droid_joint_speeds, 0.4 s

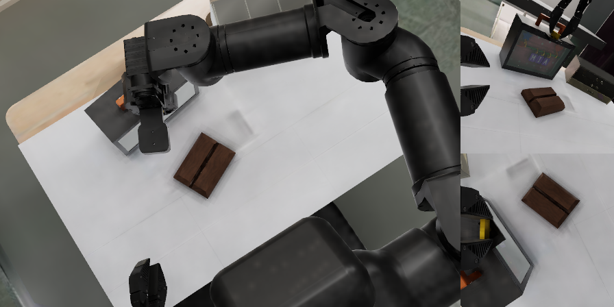R joints -79 -23 94 -85 11 2 81, 457 -6 186, 1 -1 -100, 44 90 -1, 28. L joints -39 84 -122 -135 -8 20 48, 203 176 131, 78 -44 -45, -60 -30 -74, 25. Camera 145 22 1338, 14 -9 -99, -54 -84 0

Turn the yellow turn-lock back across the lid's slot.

[0.13, 0.00, -0.12, -0.25, 0.00, 0.93, 0.05, 1.00, 0.00, 0.00, 0.00, 0.00, 0.00, 0.00, 0.00, 0.77]
